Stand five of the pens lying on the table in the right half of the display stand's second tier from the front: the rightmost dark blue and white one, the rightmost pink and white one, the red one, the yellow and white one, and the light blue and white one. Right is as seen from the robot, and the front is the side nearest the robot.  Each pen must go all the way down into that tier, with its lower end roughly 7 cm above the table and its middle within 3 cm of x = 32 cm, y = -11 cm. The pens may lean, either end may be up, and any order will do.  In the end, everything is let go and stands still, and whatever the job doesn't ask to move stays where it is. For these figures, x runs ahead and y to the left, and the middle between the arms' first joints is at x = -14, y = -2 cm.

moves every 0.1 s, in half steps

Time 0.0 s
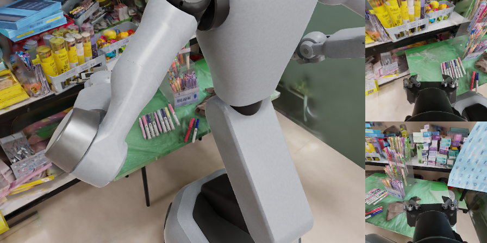C544 R572689543441556558568496573090e664604437 L437692461489581558597496524090e461598334

L501502502e501502502
L506512504501498497500e502510504
L513524510501494497500e501520508
L519536514500492496500e502532514
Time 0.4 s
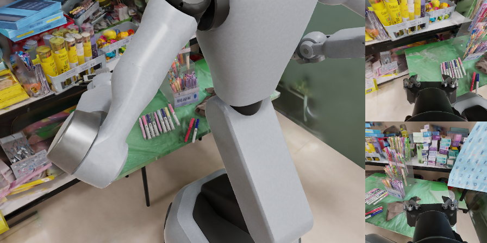C544 R572689543441556558568496573090e664604437 L439696462488581558596495527090e461601336

L531546522501492493500e502540519
L540554527501490493500e500548526
L553562532501490491500e499554533
L564566538501492491500e497558538
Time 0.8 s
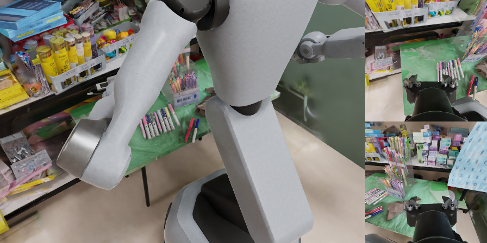C544 R572689543441556558568496573090e664604437 L447706468488581558594490533090e461610341

L572566541499494492500e495560545
L583566543497496493500e492562553
L589564545496498495500e490560559
L592562543494500496500e488558564
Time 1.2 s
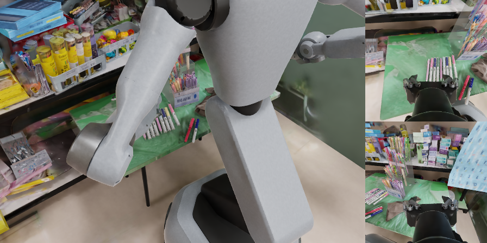C544 R572689543441556558568496573090e664604437 L463719476489583555592487537090e459622352

L593556541495504498500e486552569
L589548536494506501500e484546570
L583544527493508503500e482540571
L574538525494510507500e482534571
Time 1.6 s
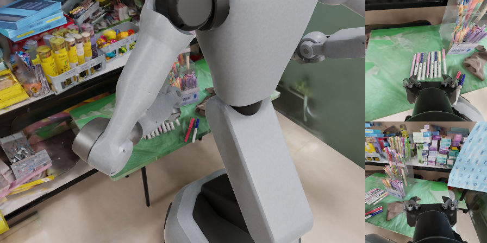C544 R572689543441556558568496573090e664604437 L480729483490585552594490534090e456631365

L562534519495510509500e483528568
L549528514495510509500e483522562
L537524510495510509500e484516555
L527518506495508509500e487512547
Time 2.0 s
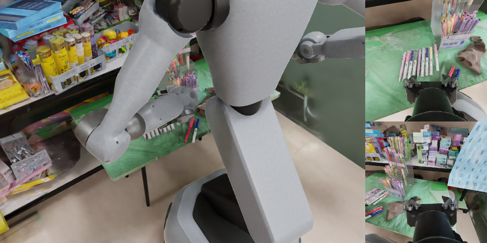C544 R572689543441556558568496573090e664604437 L489734485488586549596497528090e453635377

L519512505497506508500e491508534
L510508504e495504519
L503504501e499502507
hold
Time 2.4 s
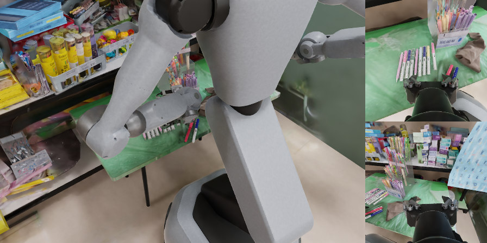C544 R572689543441556558568496573090e664604437 L491735485487586549597500526090e452637381

hold
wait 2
L499502503500500500460
L498504505500500500460
L497504508500500500460
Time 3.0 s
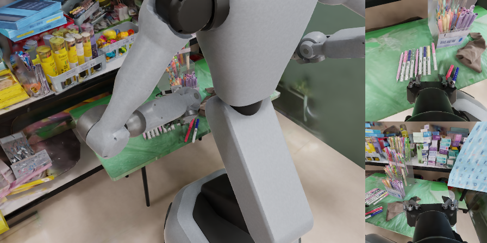C544 R572689543441556558568496573090e664604437 L490735486486586549596500526055e452637381

L499504509500500500460
L499504507500502500470
L499504507500502500482
L496504506500502500495
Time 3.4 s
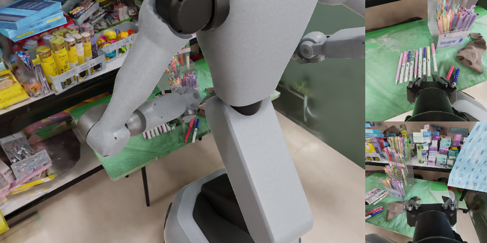C544 R572689543441556558568496573090e664604437 L490736487487586549597500526019e452637382

L497504508
L497504508
L499504507
L499508507
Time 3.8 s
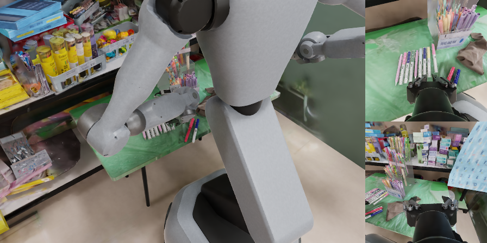C544 R572689543441556558568496573090e664604437 L489737488487586549597500525019e452637383

L499512507
L499512507
L499510507
L500506504
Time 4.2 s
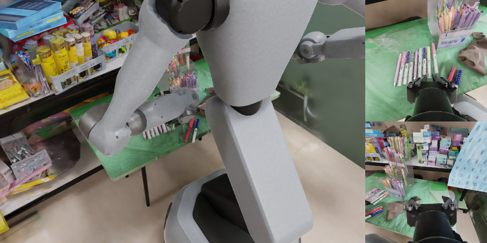C544 R572689543441556558568496573090e664604437 L489739489487586549597500525019e453638384

L499506503
L501508502
L502510504
L502506504
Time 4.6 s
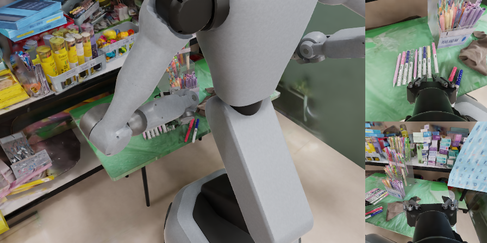C544 R572689543441556558568496573090e664604437 L489740490487586549597500525019e453638385

L501502502500500500481
L500502500500500500481
L502500499500500500490
L502500499500500500490
L502500499500500500490
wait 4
L502470495
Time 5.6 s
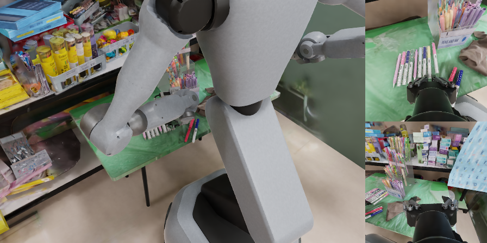C544 R572689543441556558568496573090e664604437 L489740489487586549597500526011e452638384

L504440490
L495418489513510505490
L489410489525518509490
L485412480526522511490
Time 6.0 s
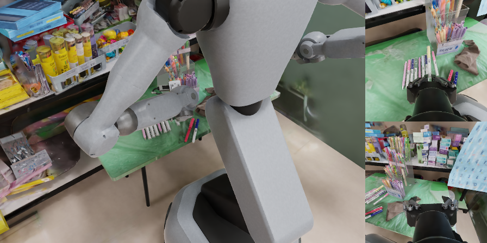C544 R572689543441556558568496573090e664604437 L487724488487579560598503518011e446630378

L490408487526524511490
L497408503525526513490
L505410513523528514490
L515410530521530513490
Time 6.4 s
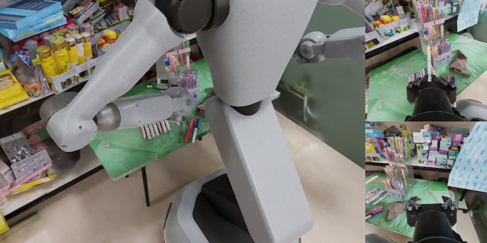C544 R572689543441556558568496573090e664604437 L486708488492567573599510502011e437620372

L516414539519532514490
L524416555517534514490
L524420561515534515490
L526418576516532517490
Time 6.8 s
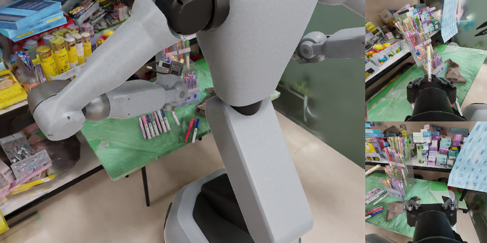C544 R572689543441556558568496573090e664604437 L491691498504558581596521480011e431614375

L525422579514532518490
L529424588513532516490
L526426591512532519490
L526426596512532519490
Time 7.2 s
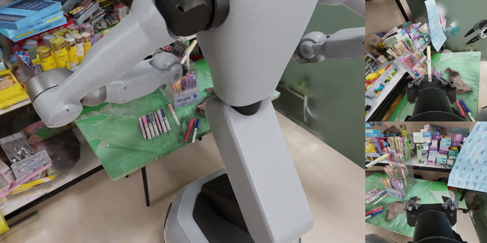C544 R572689543441556558568496573090e664604437 L499675517519552583583536459011e427614387

L525428598512530519490
L521434600510530519490
L521436600509530520490e479482603
L515436602509528522490e479472609
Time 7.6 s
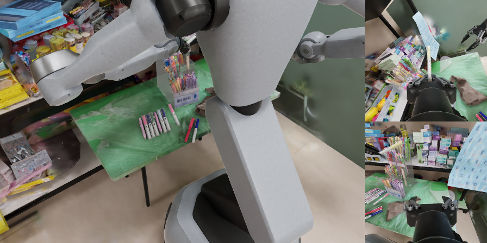C544 R572689543441556558568496573090e664604437 L505662535531550581567549444011e423613405

L518436603510528524490
L507462562520540552490
L495486524535552581490
L493508499537556591490
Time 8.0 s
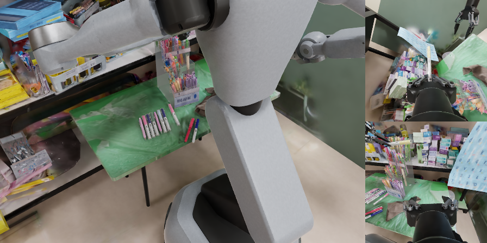C544 R572689543441556558568496573090e664604437 L508655546535549580519580442011e419602421

L495506498535556592490
L494504501534554590490
L496502502536556589490
L496504500537556591490
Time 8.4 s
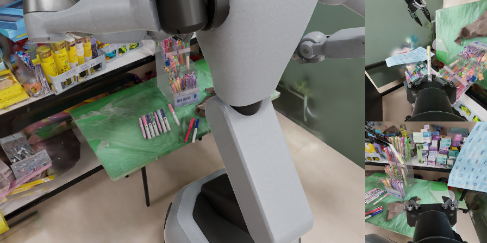C544 R572689543441556558568496573090e664604437 L508656545535550579453582468011e416588430

L494504501537556591490
L496502500536556589490
L492502501537554591490
L492502501537554591490
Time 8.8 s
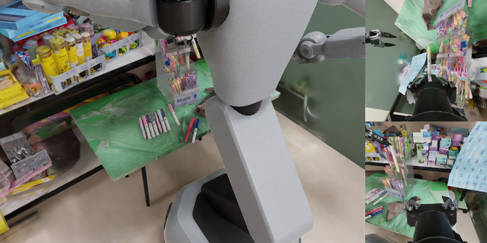C544 R572689543441556558568496573090e664604437 L508656545533551579406526523012e417572440

L496502500536556589490
L494500501522532552490
L492502501506506515490
L494500502
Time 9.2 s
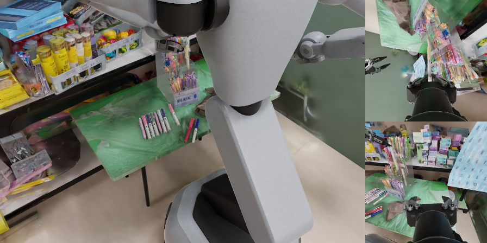C544 R572689543441556558568496573090e664604437 L507657545533551579409493542012e419564446

L499498503
hold
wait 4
L503528501
L505558502502500504490
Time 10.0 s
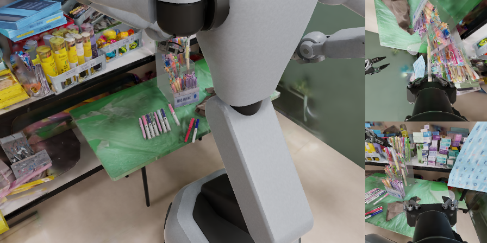C544 R572689543441556558568496573090e664604437 L507660546532550580409493541012e420566447

L506576498
L508574499500500504490
L508574499
L510570498500500504490
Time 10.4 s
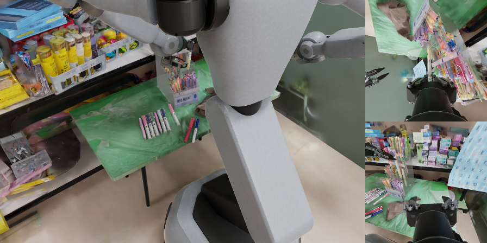C544 R572689543441556558568496573090e664604437 L510674545531551580410490542012e424575453

L503548501
L503536501
L501534502
L502536499
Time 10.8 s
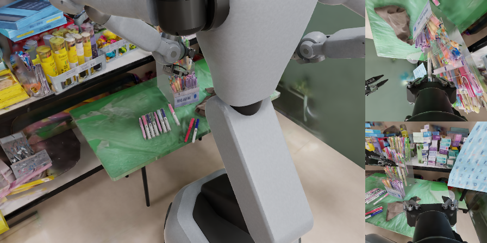C544 R572689543441556558568496573090e664604437 L511682545531551580410489542012e426581456

L501530502
L501522502
L500518500
L500514500
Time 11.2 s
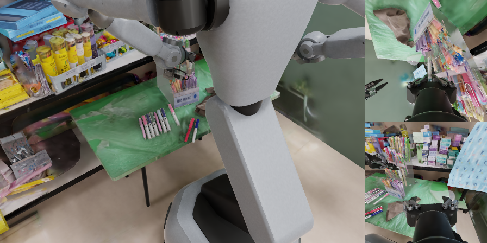C544 R572689543441556558568496573090e664604437 L511686545531551580410489542012e428584457

L500514500501500502490
L500512500
L500512500
L498510501
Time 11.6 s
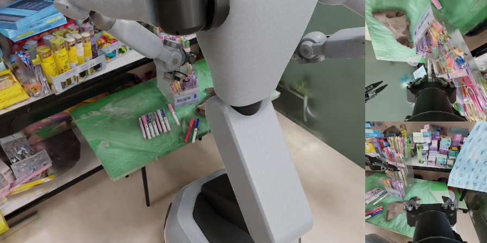C544 R572689543441556558568496573090e664604437 L511688545530551580410488542012e428585457

L500508500
L500506500
hold
hold
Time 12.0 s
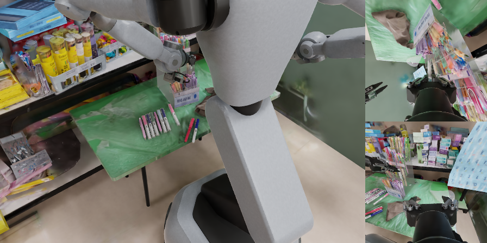C544 R572689543441556558568496573090e664604437 L511689545530551580410488542012e429586457

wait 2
L500500500500500500514
L500500500500500500513
L500500500500500500510
hold
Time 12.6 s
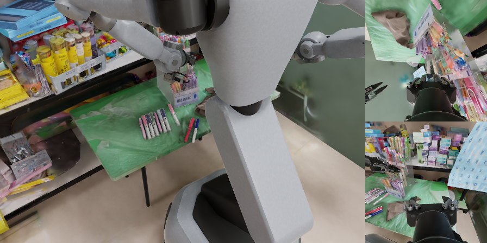C544 R572689543441556558568496573090e664604437 L511689545530551580410488542023e428586457

hold
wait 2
L498480486
L497462473
L511450443500508500500
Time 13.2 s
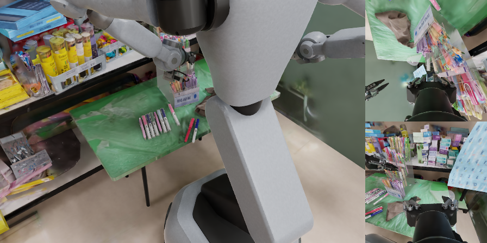C544 R572689543441556558568496573090e664604437 L511684542531551580410488542023e426584455

L525446422500516500500
L518470446482488462500
L507488482464456426500
L502494499460442412500
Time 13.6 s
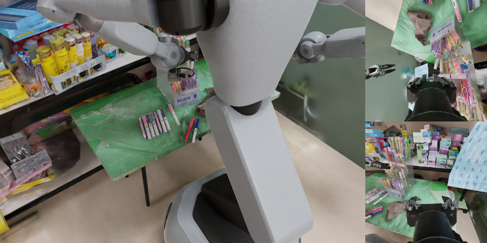C544 R572689543441556558568496573090e664604437 L514680533536553577407526525023e421584444

L504494500462442410500
L503496501462444412500e491580413
L500494504460442412500e499580411
L497496503460442411500
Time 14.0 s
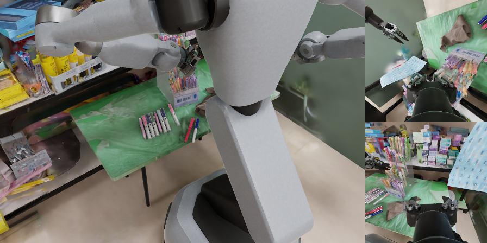C544 R572689543441556558568496573090e664604437 L514679533537552577443578474023e420599429

L502492504462442412500
L499496503460442412500
L499494503460442412500
L491510489476456439500
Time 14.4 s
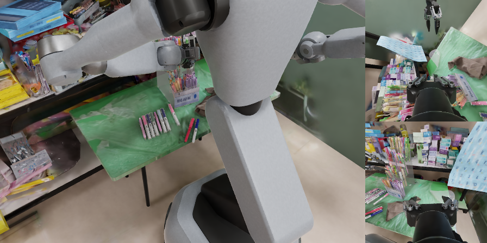C544 R572689543441556558568496573090e664604437 L514679533537551578512580442023e423611416

L485526476487470464500
L482542464486476473500
L480540469489474474500
L481542467488472477500
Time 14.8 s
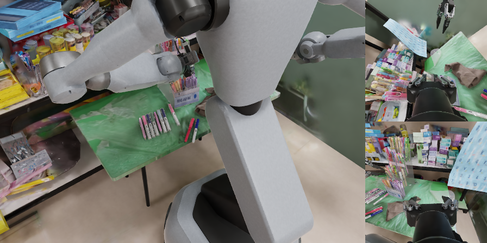C544 R572689543441556558568496573090e664604437 L511686527532551580539570440023e426617407

L483542466488472477500
L481540467486472478500
L481542467486470478500
L482540468487468479500
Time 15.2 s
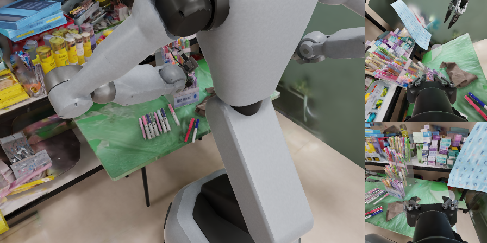C544 R572689543441556558568496573090e664604437 L507695521523554581562556445023e430622399

L486542467485470480500
L487540471485470480500
L484540472486468482500
L486542471484468483500
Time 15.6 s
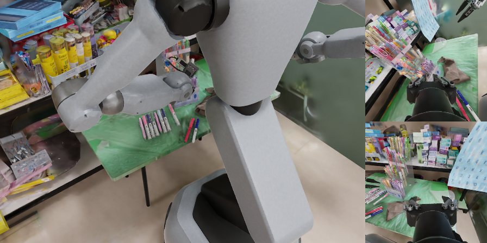C544 R572689543441556558568496573090e664604437 L504703514513560579580540456023e436627393

L486544471484468483500
L486542471484466483500
L485542470484466483500
L486542471485468485500
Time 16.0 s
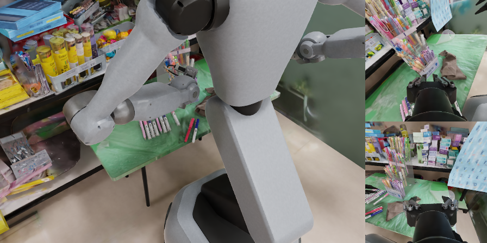C544 R572689543441556558568496573090e664604437 L501712508503568573593525472023e444633388

L484544472485466485500e527520493
L487544471485466485500e525518498
L488542472486468487500
L489542470485466485500
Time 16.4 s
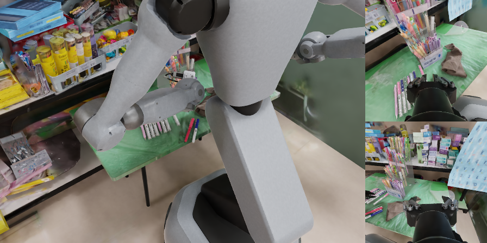C544 R572689543441556558568496573090e664604437 L499721502494576564599513493023e450637386

L487542471485464485500
L488540472488468488500e526514495
L488534477492472491500e514510503
L489528479492478492500
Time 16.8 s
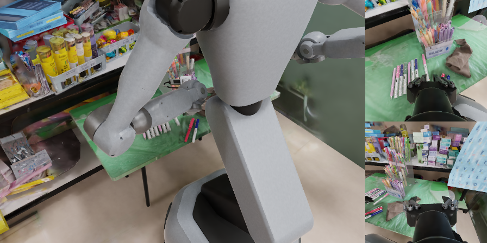C544 R572689543441556558568496573090e664604437 L497729496488582556599504514023e455640385

L496514491496488495500
L494512492497490497500
L493512490497488497500
L495514487496488495500e498502505
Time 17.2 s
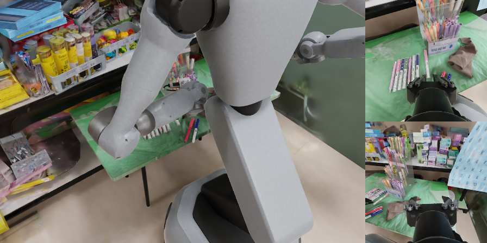C544 R572689543441556558568496573090e664604437 L496731494487584553598502521023e458641384

L496512491497490497500e495500509
L492508497497494499500
L498508494499494498500
L496506495499494498500
